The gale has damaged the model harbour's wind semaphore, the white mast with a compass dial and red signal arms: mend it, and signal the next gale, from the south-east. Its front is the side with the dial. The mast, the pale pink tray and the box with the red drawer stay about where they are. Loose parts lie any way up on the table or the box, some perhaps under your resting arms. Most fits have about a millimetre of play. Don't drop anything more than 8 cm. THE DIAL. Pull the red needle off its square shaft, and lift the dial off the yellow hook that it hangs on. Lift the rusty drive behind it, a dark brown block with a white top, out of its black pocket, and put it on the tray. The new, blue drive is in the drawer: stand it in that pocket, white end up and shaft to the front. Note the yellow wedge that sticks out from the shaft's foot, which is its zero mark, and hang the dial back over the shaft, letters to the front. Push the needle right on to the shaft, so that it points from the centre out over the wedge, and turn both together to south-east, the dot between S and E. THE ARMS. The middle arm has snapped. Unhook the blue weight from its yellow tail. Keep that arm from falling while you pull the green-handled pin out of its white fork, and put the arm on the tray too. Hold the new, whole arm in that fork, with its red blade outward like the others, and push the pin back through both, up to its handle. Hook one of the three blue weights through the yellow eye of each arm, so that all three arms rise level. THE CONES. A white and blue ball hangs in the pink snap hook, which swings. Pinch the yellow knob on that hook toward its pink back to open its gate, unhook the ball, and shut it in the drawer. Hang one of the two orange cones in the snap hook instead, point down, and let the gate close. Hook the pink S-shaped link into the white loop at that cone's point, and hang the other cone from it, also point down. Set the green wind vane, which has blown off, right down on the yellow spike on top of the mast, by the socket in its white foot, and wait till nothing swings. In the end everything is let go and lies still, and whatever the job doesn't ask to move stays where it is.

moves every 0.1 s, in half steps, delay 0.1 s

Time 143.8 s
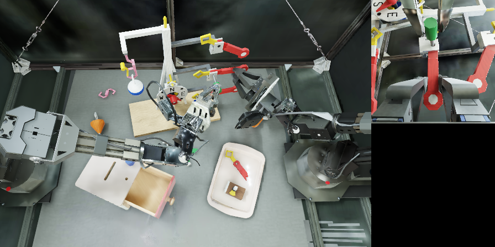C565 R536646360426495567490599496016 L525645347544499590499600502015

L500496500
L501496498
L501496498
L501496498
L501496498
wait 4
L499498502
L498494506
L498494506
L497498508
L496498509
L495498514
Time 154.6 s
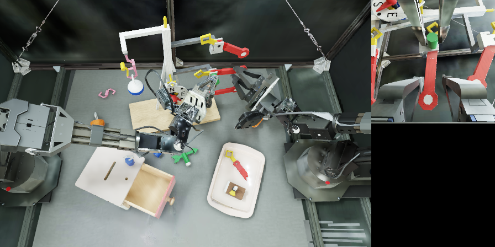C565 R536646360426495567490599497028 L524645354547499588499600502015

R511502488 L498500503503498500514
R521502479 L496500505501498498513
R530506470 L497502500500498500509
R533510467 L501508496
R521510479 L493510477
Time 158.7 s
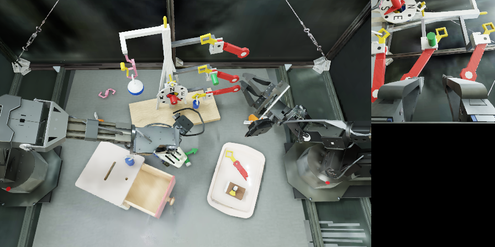C565 R542646355426494567490599497029 L478700314476596516424472558041

L498520509500500500500
L500508510
L498504509
L498502506
L498500506
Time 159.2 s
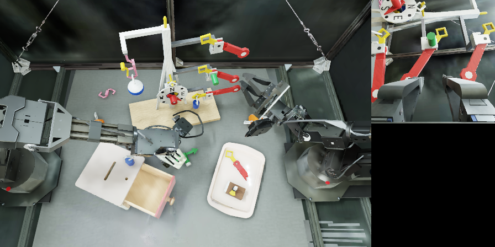C565 R542646355426494567490599497029 L478702315477596516424472558041

L498500506
L498502506
L500500507500500500467
L498500506500500500467
L499500504501500498481
L500500500501500498487
L499498502500500500487
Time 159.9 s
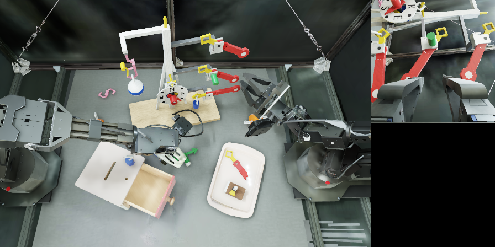C565 R542646355426494567490599497029 L478702315477596516424472558022

L502498501500500500487
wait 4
L507470498501500496490
L513440500500500493490
L522416507508502486490
L529404515516502479490
L532412524527504475490
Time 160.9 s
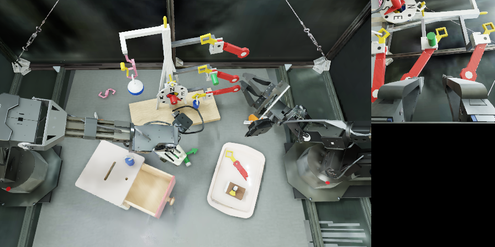C565 R542646355426494567490599497029 L479694318480596520423472557022

L535420529535504471490
L548410539546506462490
L555398547554508456490
L561386552558512451490
L562382554558514451490
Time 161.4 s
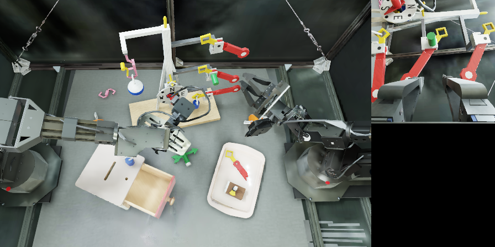C565 R542646355426494567490599497029 L489676328505585552417475549022

L562378554559518452490
L562374554559520452490
L560372553560522455490
L558368552560524458490
L558364546562530462490
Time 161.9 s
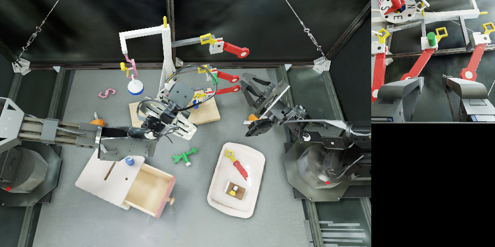C565 R542646355426494567490599497029 L502652342537548579415482550022

L556362545562532464490
L550364543563534470490
L545368540562534474490
L541392531555532484490
L539416525550528490490
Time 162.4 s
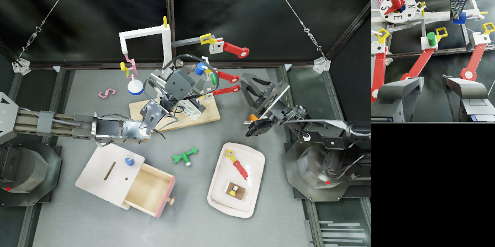C565 R542646355426494567490599497029 L513627352562502578424475560022

L523448510532518497490
L512476501516508499490
L506492492506504499490
L505494494
L505494494
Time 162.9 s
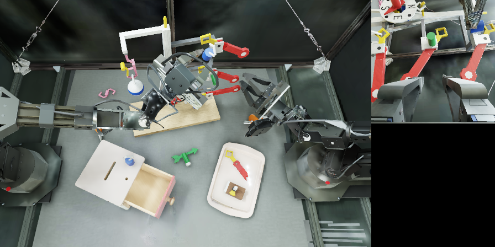C565 R542646355426494567490599497029 L516621354567490574428468561022

L505494494
L505494494
L505494494
L502494491
L500494490
L498494489
L495494486
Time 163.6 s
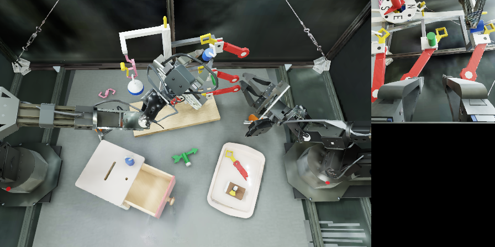C565 R542646355426494567490599497029 L516622354567490573428467561022

L495494486
L494488488
L491484488
L491484488
L490484487
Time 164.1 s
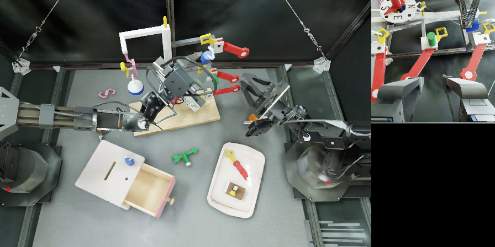C565 R542646355426494567490599497029 L515624354567491573429466561022

L490480490
L490480487
L493480490
L494480491
L496482489
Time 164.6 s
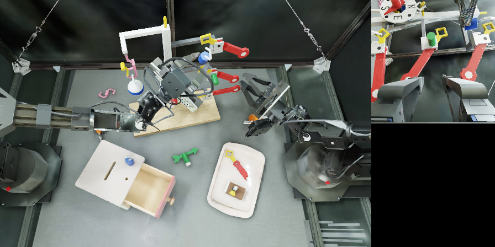C565 R542646355426494567490599497029 L513624354567491573429466561022

L496482489
L497480490
L497480490
L499486492
L500492493
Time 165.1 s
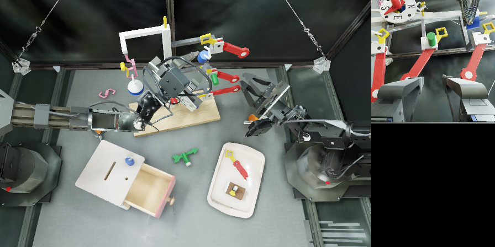C565 R542646355426494567490599497029 L513622353568490573428467562022

L501496496
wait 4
L503498500
L506500499497500500490
L508498499
L511496498496502499490
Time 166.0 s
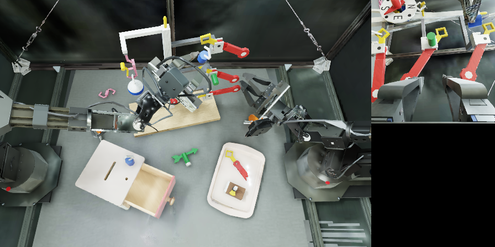C565 R542646355426494567490599497029 L513622353568490573428468562022

L514496498
L516498499497502498490
L514500501496500499490
L517504501
L516508502496500499490
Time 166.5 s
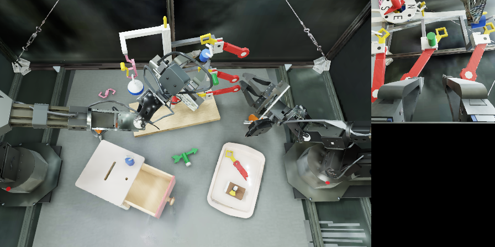C565 R542646355426494567490599497029 L514620353568491573428471563022

L516508499
L513510500
L510508500
L508508499
L510508500
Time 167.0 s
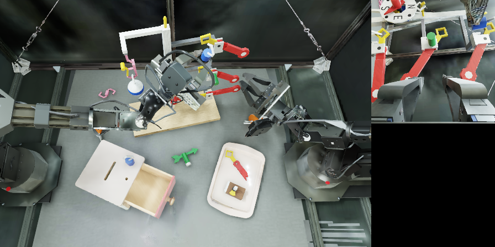C565 R542646355426494567490599497029 L515620353568491573428472564022

L508506499
L504504501
hold
hold
hold
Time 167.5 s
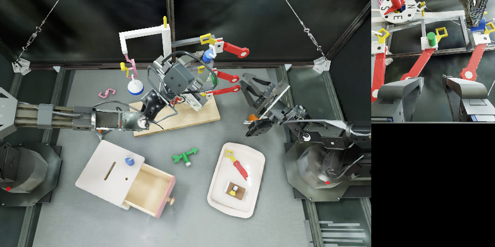C565 R542646355426494567490599497029 L516621353568492573428472564022

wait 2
L498498499499502502490
L496498502
L492494504500500503490
L488492506
L487488508500500503490
L484486508
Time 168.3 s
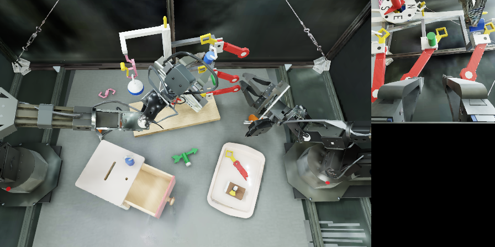C565 R542646355426494567490599497029 L517622352569494572430471565022

L482488511500498503490
L481490515
L481492515499498504490
L480492513
L481492515499498504490
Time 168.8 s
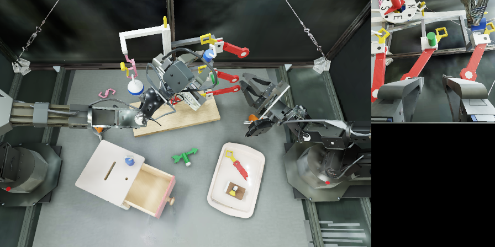C565 R542646355426494567490599497029 L515621353570496572431471566022

L481494515501498506490
L482496514501500506490
L481496515500500507490
L481496515500500507490
L482496514
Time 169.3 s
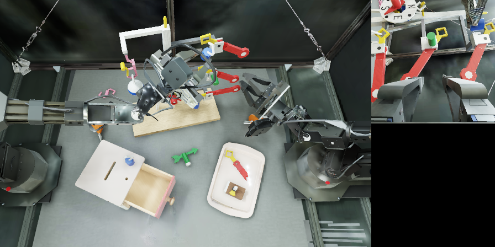C565 R542646355426494567490599497029 L514621354571499571433468567022

L484496511
L486496509
L486496512
L483494515
L486496515498498499490
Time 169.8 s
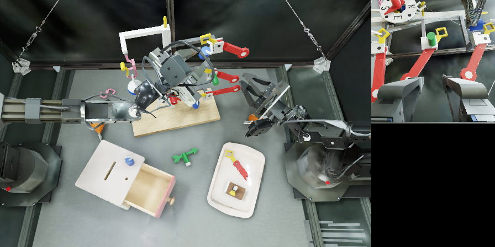C565 R542646355426494567490599497029 L513620355570500571433468567022

L492498511
L492500507
L492500507
L493500510498498499490
L494500508
